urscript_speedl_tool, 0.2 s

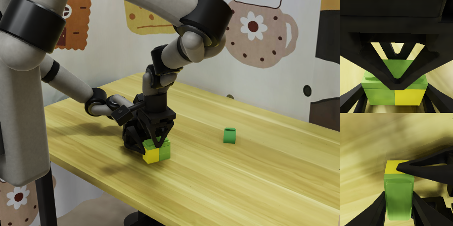R -36 632 1190, 0 100 2, -45 -2 89, 31. L -39 658 1201, 45 24 -86, -89 0 -46, 63. Camera 685, 0 42 91, 100 0 0

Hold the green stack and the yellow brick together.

speedl(in_tool([-0.021, 0.033, -0.030, -0.09, -0.06, -0.02]), a=5) # right
rq_move(119) # right
speedl(in_tool([0.000, 0.000, 0.000, 0.00, 0.00, 0.00]), a=5) # left
rq_move(36) # left
